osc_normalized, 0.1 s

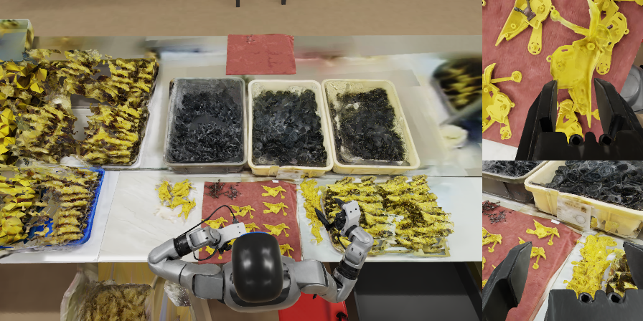R 242 -272 191, 87 40 -30, 39 -92 -8, 84. L 169 83 54, 9 -38 -92, -97 -26 1, 34. Camera -102 47 1148, 50 -3 -87, -7 -100 -1

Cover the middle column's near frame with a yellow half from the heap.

[0.000, 0.000, 0.000, 0.000, 0.000, 0.000, -1.00, -0.013, -0.022, -0.004, -0.003, 0.008, -0.031, 0.34]
